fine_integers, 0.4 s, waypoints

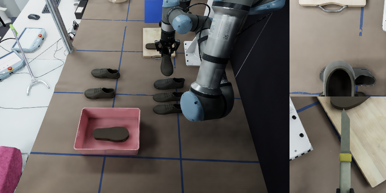R 153 -252 100, 12 23 -97, 88 -47 0, 18. L 291 266 233, -1 6 -100, -100 -5 0, 47. Camera 382 1123 1031, 2 -57 -82, -100 -3 -1
15305,-25221,9989,-25624,-15420,-3316,1757,29123,26643,23313,-22482,21343,751,4703

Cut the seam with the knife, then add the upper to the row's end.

15306,-25212,10003,-25637,-15431,-3301,34,29059,27000,23365,-22324,21427,813,669
